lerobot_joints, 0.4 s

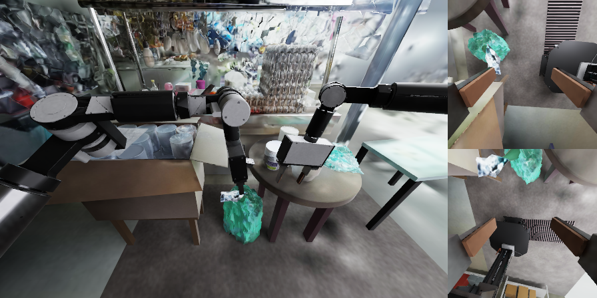R joints 27 70 -16 -85 121 79 56, 517 -233 59, -1 15 -99, 7 -99 -15, 74. L joints -27 108 5 -65 -120 80 4, 504 -56 59, 1 -16 -99, -100 -8 0, 74. Torso joints 372. Base. Camera 128 -2 450, 83 0 -55, 0 -100 0
{"right_j1.pos": 27.1, "right_j2.pos": 70.3, "right_j3.pos": -16.3, "right_j4.pos": -85.2, "right_j5.pos": 120.9, "right_j6.pos": 78.8, "right_j7.pos": 56.1, "right_grip.pos": 100, "left_j1.pos": -27.2, "left_j2.pos": 107.9, "left_j3.pos": 4.6, "left_j4.pos": -64.9, "left_j5.pos": -119.7, "left_j6.pos": 80.5, "left_j7.pos": 4.1, "left_grip.pos": 100, "t1.pos": 372.1, "forward.pos": 0.0, "left.pos": 0.0, "turn_left.pos": 0.0}

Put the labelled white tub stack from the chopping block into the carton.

{"right_j1.pos": 27.1, "right_j2.pos": 70.3, "right_j3.pos": -16.3, "right_j4.pos": -85.2, "right_j5.pos": 120.9, "right_j6.pos": 78.8, "right_j7.pos": 56.1, "right_grip.pos": 100, "left_j1.pos": -27.2, "left_j2.pos": 107.9, "left_j3.pos": 4.6, "left_j4.pos": -64.9, "left_j5.pos": -119.7, "left_j6.pos": 80.5, "left_j7.pos": 4.1, "left_grip.pos": 100, "t1.pos": 372.1, "forward.pos": 17.2, "left.pos": -9.4, "turn_left.pos": 0.1}
